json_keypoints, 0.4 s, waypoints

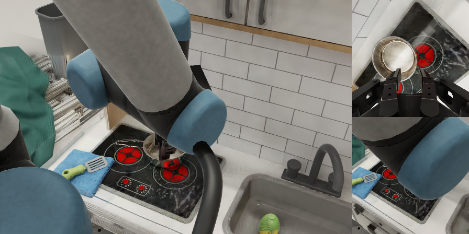R 362 33 69, 12 10 -99, -78 -61 -16, 32. Camera -151 -222 581, 73 32 -61, 40 -92 0
{"arm": {"points": [347.4, 20.7, 187.9, 382.4, 48.5, 73.6, 342.3, 17.2, 65.3]}}

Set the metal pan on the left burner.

{"arm": {"points": [349.3, 3.1, 187.4, 386.7, 31.1, 73.9, 346.0, 1.0, 64.7]}}
